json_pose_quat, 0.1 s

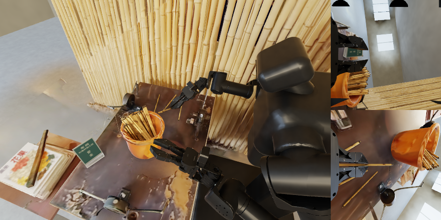R 449 -267 72, 60 47 -65, 77 -57 30, 8. L 404 155 265, 99 -6 14, -4 -99 -14, 31. Camera 251 476 840, 22 -66 -72, -95 -32 0
{"right": {"position": [0.449, -0.267, 0.072], "rotation": [0.053, -0.782, -0.463, -0.414], "gripper": 0.008}, "left": {"position": [0.404, 0.155, 0.265], "rotation": [0.031, -0.652, 0.065, -0.754], "gripper": 0.031}}

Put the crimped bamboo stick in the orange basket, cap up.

{"right": {"position": [0.433, -0.259, 0.084], "rotation": [0.051, -0.763, -0.440, -0.472], "gripper": 0.000}, "left": {"position": [0.398, 0.118, 0.255], "rotation": [-0.036, -0.626, 0.042, -0.778], "gripper": 0.030}}
